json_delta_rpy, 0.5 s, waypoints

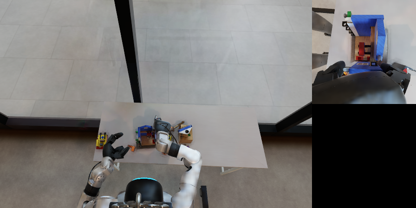R 353 -40 126, -9 35 -93, 99 10 -6, 68, tips -23 45 131, -27 123 125, -51 43 53. L 283 114 220, 54 -78 32, 83 44 -33, 78, tips 22 31 128, 22 118 127, 47 33 51. Camera 31 -30 1110, 45 -1 -89, 0 -100 2

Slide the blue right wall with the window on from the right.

{"right": {"position": {"x": 0.9, "y": 10.1, "z": 1.0}, "rotation": {"roll": 0.1, "pitch": -0.2, "yaw": -0.2}, "grip": 0.24, "index": {"index_x": -0.1, "index_y": 0.3, "index_z": 0.0}}, "left": {"position": {"x": -0.1, "y": -0.2, "z": -0.1}, "grip": 0.86, "thumb": {"thumb_x": 0.0, "thumb_y": 0.2, "thumb_z": 0.0}, "index": {"index_x": -0.2, "index_y": -0.8, "index_z": 0.0}}}
